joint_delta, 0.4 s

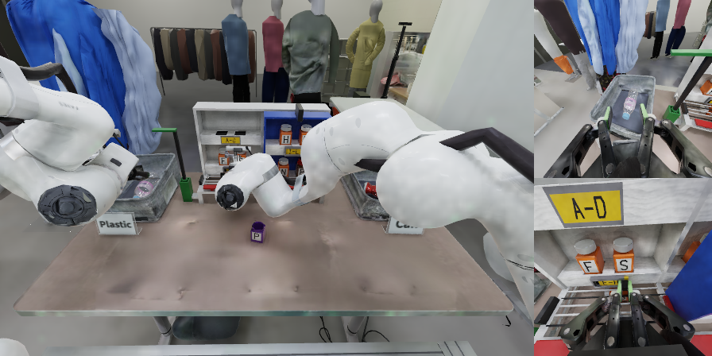R joints 35 45 10 -83 -105 137 123, 701 94 80, 92 0 -38, 1 -100 1, 14. L joints 16 -28 -18 -154 128 159 -144, 516 419 206, 87 34 -35, 36 -93 0, 59. Camera -58 15 561, 83 -3 -55, -2 -100 2

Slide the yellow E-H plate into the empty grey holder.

R507514504522513492486486 L500500500500500500500499
